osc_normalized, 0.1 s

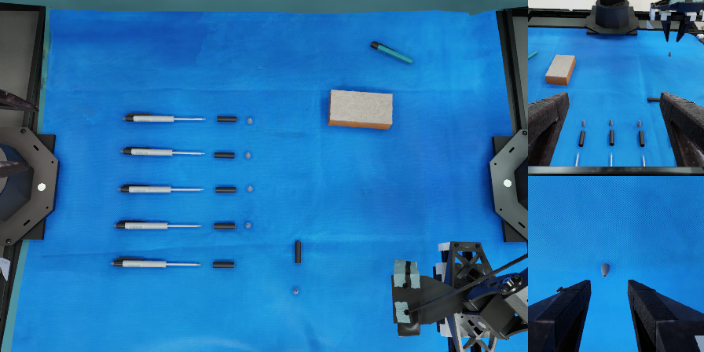R -184 -243 70, -2 8 -100, 100 -2 -2, 26. L -5 286 289, -2 -100 -6, -100 1 4, 63. Camera -167 20 769, 24 -1 -97, 0 -100 1

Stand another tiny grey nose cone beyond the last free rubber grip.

[-0.003, -0.011, -0.020, 0.000, 0.000, 0.000, 0.15, 0.000, 0.000, 0.000, 0.000, 0.000, 0.000, -1.00]
